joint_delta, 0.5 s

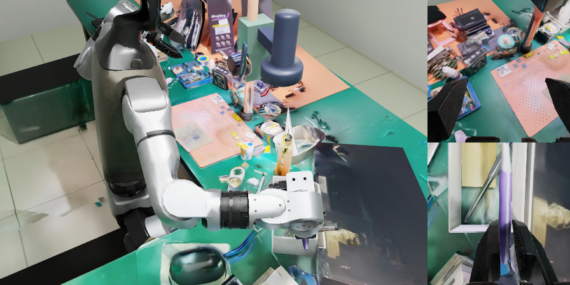R joints -5 -67 -11 16 4 0 76, 243 -323 77, 34 34 -88, 90 -39 20, 12. L joints 20 39 71 -47 -19 71 -80, 168 275 174, 75 -33 -57, -38 -93 4, 82. Camera -66 -723 731, 23 71 -67, 95 -32 -2

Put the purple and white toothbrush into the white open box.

R467451591447485583460488
